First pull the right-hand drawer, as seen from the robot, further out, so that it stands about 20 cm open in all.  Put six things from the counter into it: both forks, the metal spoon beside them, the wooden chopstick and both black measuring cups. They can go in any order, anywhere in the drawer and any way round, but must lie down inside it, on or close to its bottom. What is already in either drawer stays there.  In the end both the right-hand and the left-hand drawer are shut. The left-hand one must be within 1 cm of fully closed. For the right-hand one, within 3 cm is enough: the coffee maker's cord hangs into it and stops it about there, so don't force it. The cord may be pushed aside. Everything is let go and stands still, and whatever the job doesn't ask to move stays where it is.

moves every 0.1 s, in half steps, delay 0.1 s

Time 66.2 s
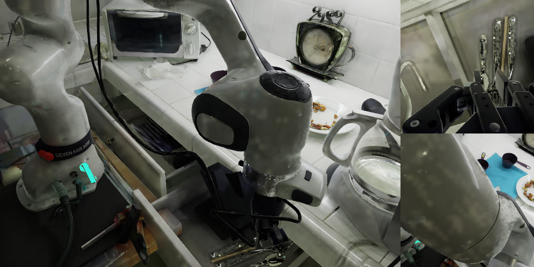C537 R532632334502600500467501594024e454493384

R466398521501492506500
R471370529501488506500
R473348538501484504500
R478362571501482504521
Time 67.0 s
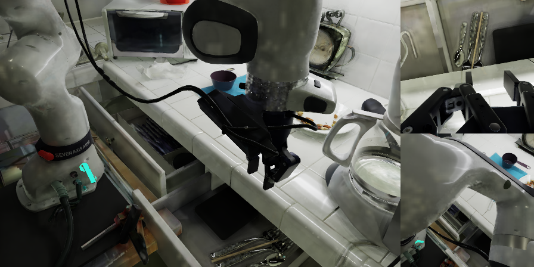C537 R532603349502600501450501587045e430486388

R468500701497478506500
R468500698497478506500
R469496692497478504500
R470494686497480504500
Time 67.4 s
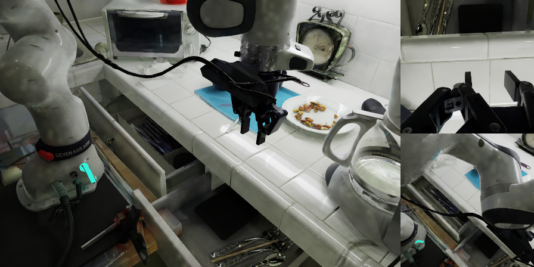C537 R532602381501600501438500579046e424485391

R473494684497480504500
R475496684497480504500
R474496686499480504500
R481496685499480504500
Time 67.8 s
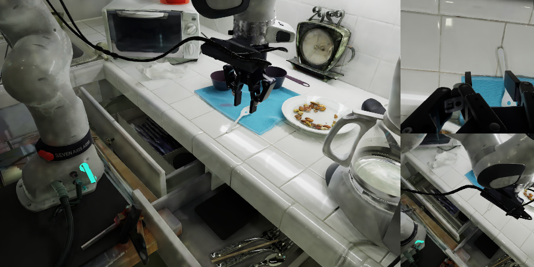C537 R531602410501600500428501569046e424485394

R487498684499482504500
R495500686497482506500
R499502686497482506500
R501504687497482506500
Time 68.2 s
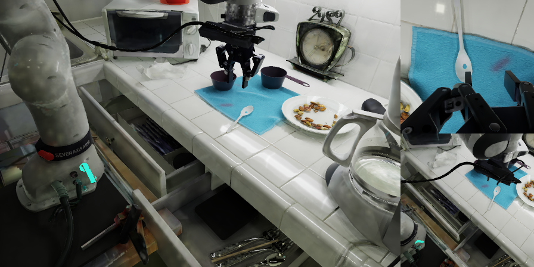C537 R529600440503600501419501559046e427485399

R501504687495480507500
R501504683495482507500
R504504681495482507500
R505508661495484505500
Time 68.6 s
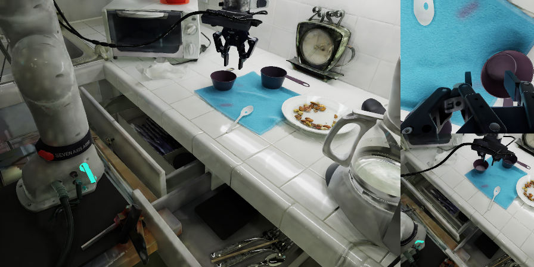C537 R529600473502600503411500546046e437488408

R508514641493484505500
R510536599491490505500
R509554564489496502500
R509556530489500502500
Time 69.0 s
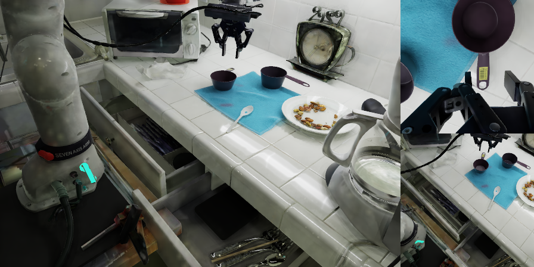C537 R529603493500600504408498538046e446492416

R507548509490502500500
R508528501492504499500
R505512497492504497500
R503500496494504497500
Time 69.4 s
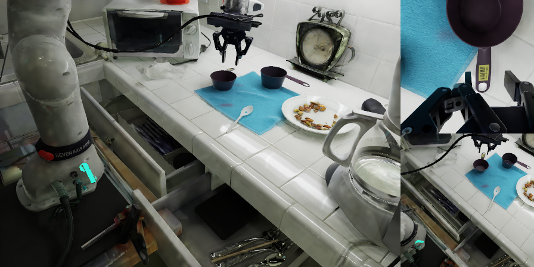C537 R530610494498600502407497537046e450495419

R503498494495504495500
R501498494494504497500
R499500494492504497500
R499500492492504497500
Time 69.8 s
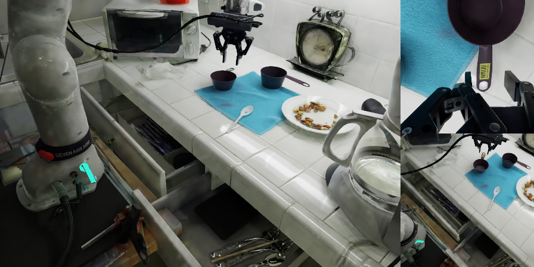C537 R530609495498600503407497537046e450495419

R499500492492504497500
R499500492492504497500
R499500492492504497500
R499500492492504497500
R497500493494504497500
R497500495
R497500493
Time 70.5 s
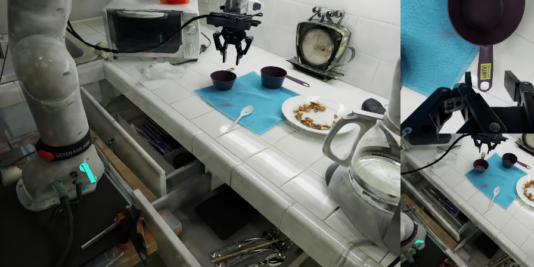C537 R530609495500600501408500539046e450495420

R499500492
R500500490
R499500492
R499500492
R499500492
R499500492
R496512489498496502500
R492524486498492502500
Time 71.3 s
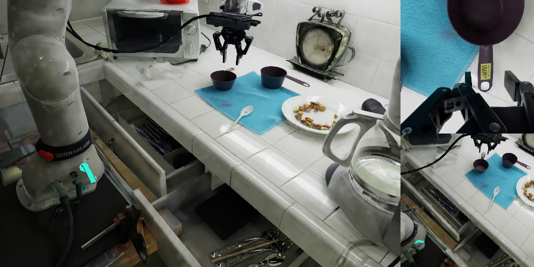C537 R530610494500600500408500539046e450495420

R490538486498492502500
R492548488500492500500
R495546493502492500500
R499542496502492498500
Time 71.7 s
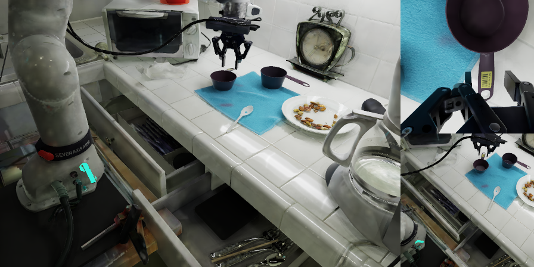C537 R529615493499600499408500538046e451496421

R498528498502494498460
R500516498502494498460
R500508498502494498460
R500504498502494498466
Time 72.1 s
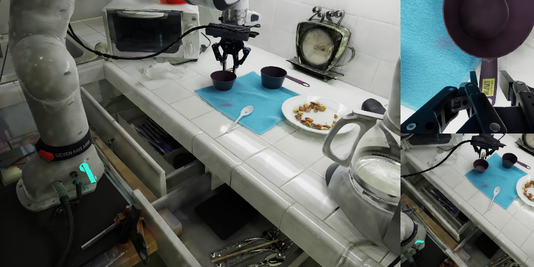C537 R529618493499600499407499538024e453497421

R500504498502494498475
R500504498502494498477
R500494498502494498477
R501484496502496498477
